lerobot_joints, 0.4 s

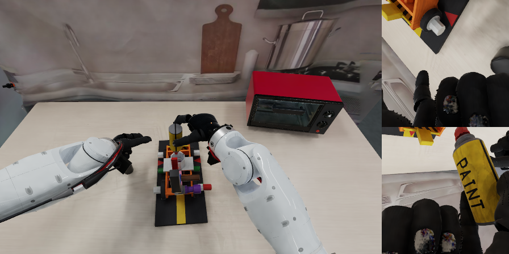R joints -78 -79 67 -100 -55 0 22, 497 36 228, -6 89 -46, -100 -6 1, 35, tips -11 -129 195, -3 -180 191, -4 -127 90, 6 -125 86, 10 -127 69. L joints 38 -40 -10 -93 -54 34 30, 540 159 132, 30 -88 -38, 59 48 -65, 58, tips -46 121 192, -37 191 188, -11 134 94, -1 132 79, 10 126 67. Camera 93 -15 699, 68 1 -73, 0 -100 -2
{"right_j1.pos": -78.5, "right_j2.pos": -78.7, "right_j3.pos": 66.8, "right_j4.pos": -100.1, "right_j5.pos": -55.3, "right_j6.pos": -0.2, "right_j7.pos": 21.9, "right_grip.pos": 39, "right_thumb_x.pos": -10.7, "right_thumb_y.pos": -129.0, "right_thumb_z.pos": 195.3, "right_index_x.pos": -3.2, "right_index_y.pos": -180.1, "right_index_z.pos": 191.1, "right_middle_x.pos": -3.7, "right_middle_y.pos": -127.0, "right_middle_z.pos": 90.3, "right_ring_x.pos": 6.4, "right_ring_y.pos": -125.2, "right_ring_z.pos": 85.7, "right_little_x.pos": 10.2, "right_little_y.pos": -126.8, "right_little_z.pos": 69.3, "left_j1.pos": 38.2, "left_j2.pos": -39.7, "left_j3.pos": -9.9, "left_j4.pos": -92.8, "left_j5.pos": -54.5, "left_j6.pos": 33.6, "left_j7.pos": 30.3, "left_grip.pos": 63, "left_thumb_x.pos": -45.6, "left_thumb_y.pos": 121.5, "left_thumb_z.pos": 191.9, "left_index_x.pos": -36.9, "left_index_y.pos": 190.9, "left_index_z.pos": 188.1, "left_middle_x.pos": -11.0, "left_middle_y.pos": 133.8, "left_middle_z.pos": 94.4, "left_ring_x.pos": -1.4, "left_ring_y.pos": 131.8, "left_ring_z.pos": 79.4, "left_little_x.pos": 9.8, "left_little_y.pos": 125.8, "left_little_z.pos": 67.1}

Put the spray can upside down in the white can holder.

{"right_j1.pos": -77.5, "right_j2.pos": -78.1, "right_j3.pos": 65.4, "right_j4.pos": -98.8, "right_j5.pos": -56.6, "right_j6.pos": -0.4, "right_j7.pos": 22.8, "right_grip.pos": 0, "right_thumb_x.pos": -10.9, "right_thumb_y.pos": -129.4, "right_thumb_z.pos": 195.2, "right_index_x.pos": -3.3, "right_index_y.pos": -180.2, "right_index_z.pos": 191.2, "right_middle_x.pos": -3.8, "right_middle_y.pos": -127.0, "right_middle_z.pos": 90.2, "right_ring_x.pos": 6.4, "right_ring_y.pos": -125.2, "right_ring_z.pos": 85.7, "right_little_x.pos": 10.3, "right_little_y.pos": -126.7, "right_little_z.pos": 69.4, "left_j1.pos": 39.3, "left_j2.pos": -46.7, "left_j3.pos": -21.2, "left_j4.pos": -93.0, "left_j5.pos": -74.1, "left_j6.pos": 44.8, "left_j7.pos": 38.4, "left_grip.pos": 66, "left_thumb_x.pos": -45.4, "left_thumb_y.pos": 121.6, "left_thumb_z.pos": 191.9, "left_index_x.pos": -36.7, "left_index_y.pos": 190.7, "left_index_z.pos": 188.1, "left_middle_x.pos": -10.9, "left_middle_y.pos": 133.8, "left_middle_z.pos": 94.4, "left_ring_x.pos": -1.5, "left_ring_y.pos": 131.8, "left_ring_z.pos": 79.4, "left_little_x.pos": 9.8, "left_little_y.pos": 125.8, "left_little_z.pos": 67.1}
